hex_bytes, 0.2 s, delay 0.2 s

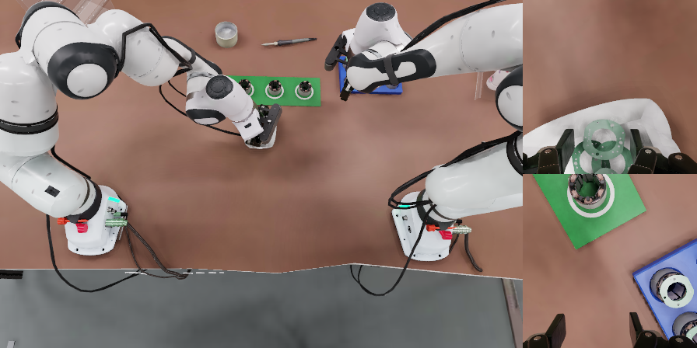R 305 1032 627, 0 100 0, 47 0 88, 64. L 30 1116 505, 38 92 4, -37 19 -91, 53. Camera 1142, 1 95 31, 100 -1 0

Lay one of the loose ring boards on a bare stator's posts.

80080080080080080040080780580480080080060D
